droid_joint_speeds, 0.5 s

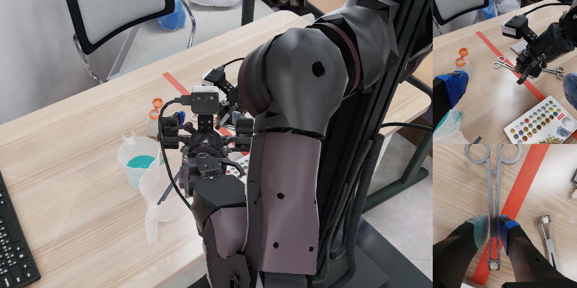R joints 26 5 -52 69 28 -20 -41, 331 1 48, 44 19 -88, 40 -92 0, 8. L joints 41 -37 -5 120 -22 -21 -4, 220 113 215, 76 -58 -28, -60 -80 1, 90. Camera -241 428 748, 55 -39 -74, -58 -81 0

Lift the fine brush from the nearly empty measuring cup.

[0.03, 0.20, 0.19, -0.11, 0.11, 0.16, 0.33, 1.00, 0.02, 0.11, 0.08, 0.24, 0.19, 0.36, 0.51, 0.19]
